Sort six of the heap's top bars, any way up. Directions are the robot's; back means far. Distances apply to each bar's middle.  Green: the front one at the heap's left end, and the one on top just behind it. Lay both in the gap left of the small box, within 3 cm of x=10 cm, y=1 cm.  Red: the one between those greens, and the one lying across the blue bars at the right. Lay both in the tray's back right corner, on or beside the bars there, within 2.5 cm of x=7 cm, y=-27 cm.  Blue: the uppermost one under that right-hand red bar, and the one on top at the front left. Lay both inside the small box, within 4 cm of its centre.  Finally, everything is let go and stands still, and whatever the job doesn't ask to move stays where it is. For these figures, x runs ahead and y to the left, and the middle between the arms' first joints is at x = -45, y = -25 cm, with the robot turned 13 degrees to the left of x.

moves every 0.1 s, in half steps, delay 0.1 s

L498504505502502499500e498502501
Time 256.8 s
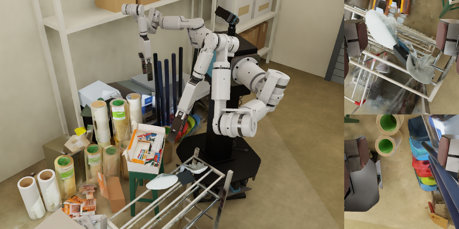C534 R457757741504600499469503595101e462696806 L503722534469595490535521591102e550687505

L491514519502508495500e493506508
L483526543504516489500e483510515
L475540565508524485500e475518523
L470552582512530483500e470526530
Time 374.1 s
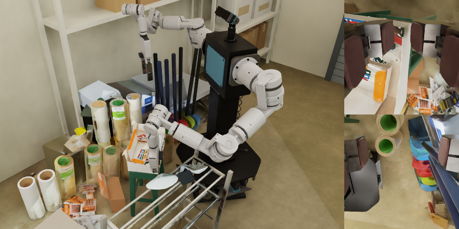C534 R457757741504600499469503595101e462696806 L478817580503591542494542409034e552736520

hold
hold
hold
hold
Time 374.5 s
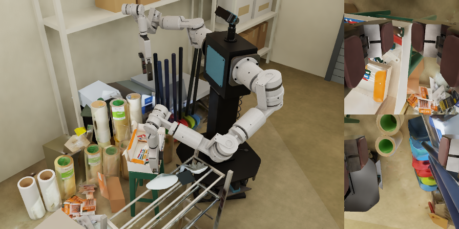C534 R457757741504600499469503595101e462696806 L478817580503591542494542409031e552736520

L500500500500500500505
hold
hold
L500500500500500500505
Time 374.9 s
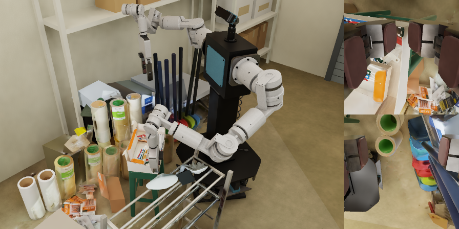C534 R457757741504600499469503595101e462696806 L478817580503591542494542409031e552736520

hold
hold
L500500500500500500505
hold
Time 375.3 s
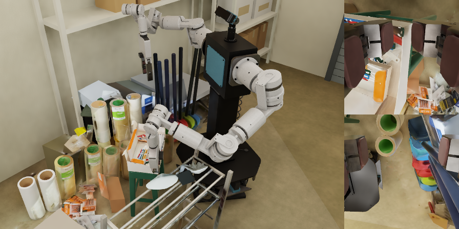C534 R457757741504600499469503595101e462696806 L478817580503591542494542409035e552736520

hold
L500500500500500500506
hold
hold
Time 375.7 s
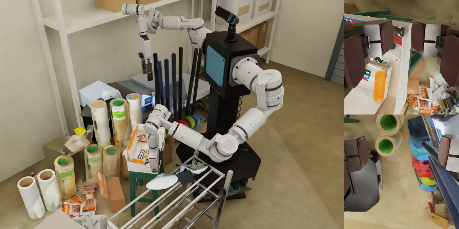C534 R457757741504600499469503595101e462696806 L478817580503591542494542409031e552736520

L500500500500500500506
hold
L499488494500500500538
L501476488500500500540
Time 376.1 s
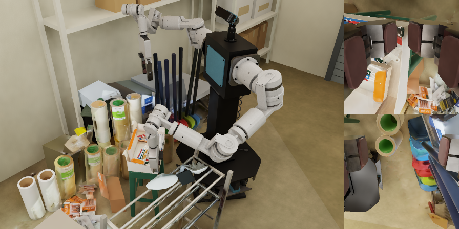C534 R457757741504600499469503595101e462696806 L477817580503591542494542409042e552736520

L497454488489492501513
L496440491480484500500
L495460498487492501500
L498488501e498490492
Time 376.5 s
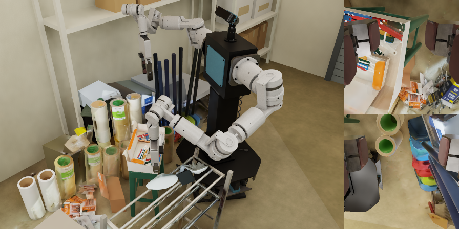C534 R457757741504600499469503595101e462696806 L477808578501594535501535406073e550733520

Le503494492
L499500498500500500505
hold
hold
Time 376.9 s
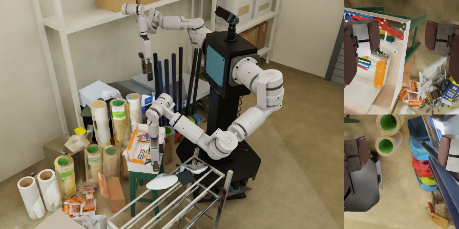C534 R457757741504600499469503595101e462696806 L477807578501594534500534406070e549732519

hold
hold
hold
hold
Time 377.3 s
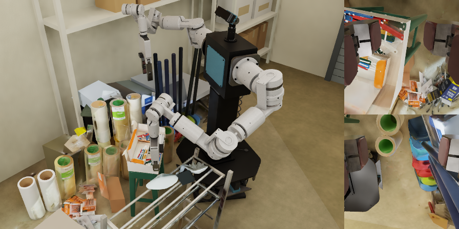C534 R457757741504600499469503595101e462696806 L477807578501594534500534406069e549732519

hold
hold
hold
hold
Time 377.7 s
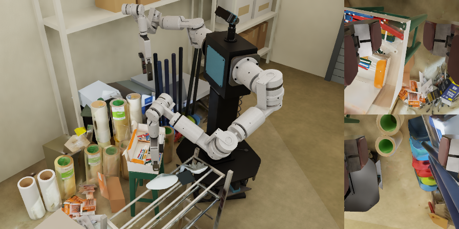C534 R457757741504600499469503595101e462696806 L477807578501594534500534406071e549731519

hold
hold
hold
hold
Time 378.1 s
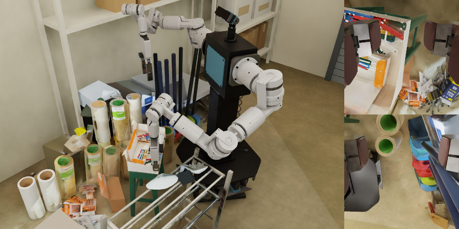C534 R457757741504600499469503595101e462696806 L477807578501594534500534406072e549731519

hold
hold
hold
hold
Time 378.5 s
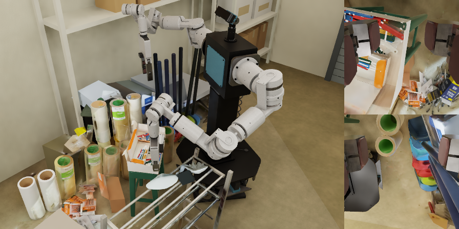C534 R457757741504600499469503595101e462696806 L477807578501594534500534406073e549731519

hold
hold
hold
hold
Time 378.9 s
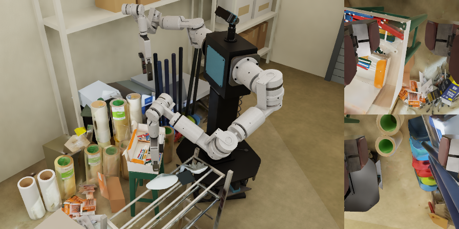C534 R457757741504600499469503595101e462696806 L477807578501594534500534406072e549731519

L500500500500498500500e502502499
L500500504499494498500e499502503
L500498509500488496500e494500507
L497498512498482492500e490498511
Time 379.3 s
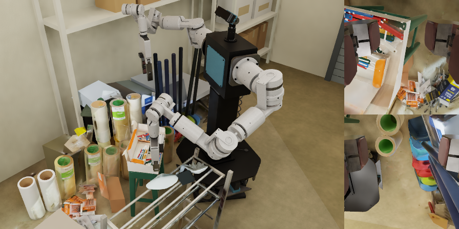C534 R457757741504600499469503595101e462696806 L477807578501594534504534406071e549731520

L497498517498476490500e483496517
L496498520499472487500e483496519
L495498522498468486500e480496523
L495496527497464484500e480496527
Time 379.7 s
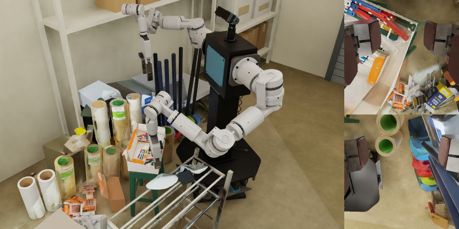C534 R457757741504600499469503595101e462696806 L476807582502594533525532409070e546731523

L497496530497460484500e478496528
L497496530494458483500e479496530
L499496531494458483500e476494533
L498496534494456483500e479494534
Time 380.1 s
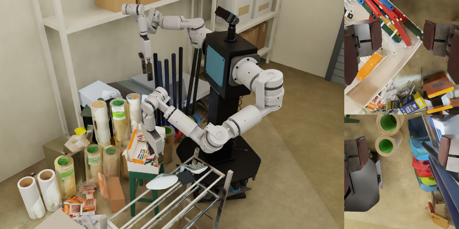C534 R457757741504600499469503595101e462696806 L475806588505595531556524420070e541730529

L499498531493454481500e477494535
L500496533492454482500e478492537
L502496532492456484500e479492536
L502496532492458484500e481494535
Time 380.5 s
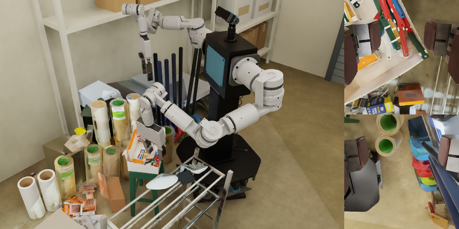C534 R457757741504600499469503595101e462696806 L476805594508596529582510444072e537728536

L503496530492458484500e481492535
L503496530491460486500e484492532
L504496527491462486500e486494531
L504496522492466488500e488494530
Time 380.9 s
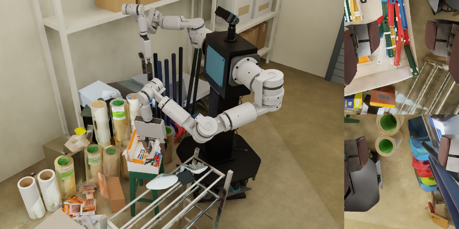C534 R457757741504600499469503595101e462696806 L476805600511596526596497472073e533727543

L503496521491470491500e490494525
L504498518492476493500e490494522
L502498514495480494500e493496519
L502498510497484495500e495498513
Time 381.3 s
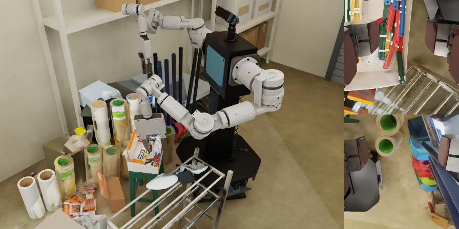C534 R457757741504600499469503595101e462696806 L477804604513597523599489493072e531726548

L501500506498492496500e497498508
Le499498503
hold
hold
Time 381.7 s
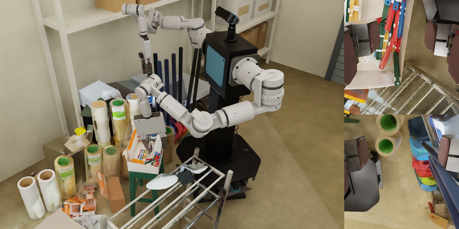C534 R457757741504600499469503595101e462696806 L477804605514597522599486498071e530725550

hold
hold
hold
hold
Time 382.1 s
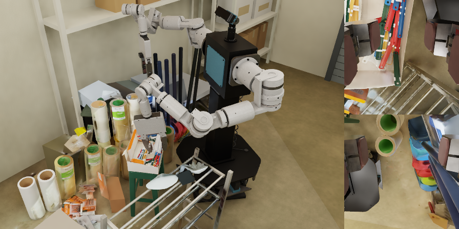C534 R457757741504600499469503595101e462696806 L477804605514597522599486499070e530725550

hold
hold
hold
hold
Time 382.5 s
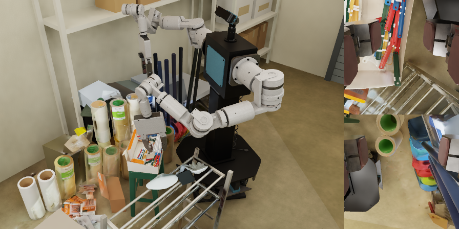C534 R457757741504600499469503595101e462696806 L477804605514597522599486499070e530725550

hold
hold
hold
hold
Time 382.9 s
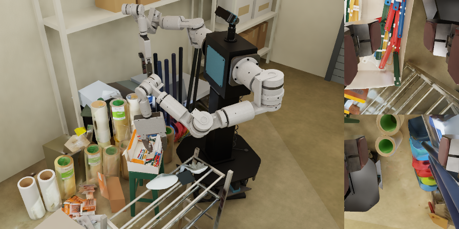C534 R457757741504600499469503595101e462696806 L477804605514597522599486499071e530725550

hold
hold
hold
hold
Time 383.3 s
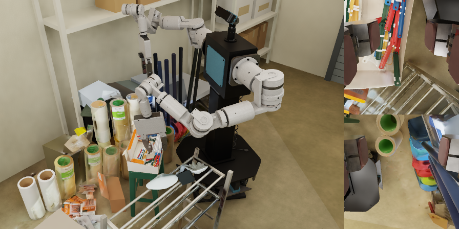C534 R457757741504600499469503595101e462696806 L477804605514597522599486499073e530725550

hold
hold
hold
hold
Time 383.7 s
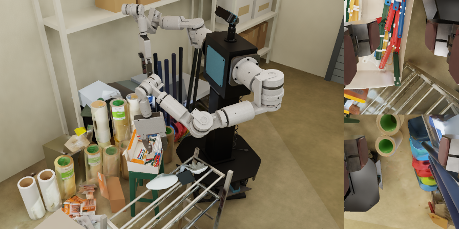C534 R457757741504600499469503595101e462696806 L477804605514597522599486499073e530725550

hold
hold
hold
hold
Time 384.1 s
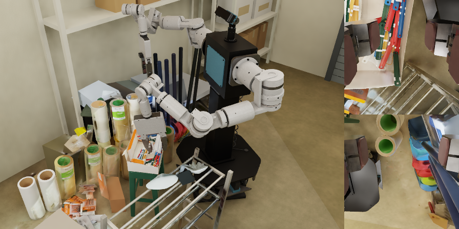C534 R457757741504600499469503595101e462696806 L477804605514597522599486499071e530725550

hold
hold
hold
hold
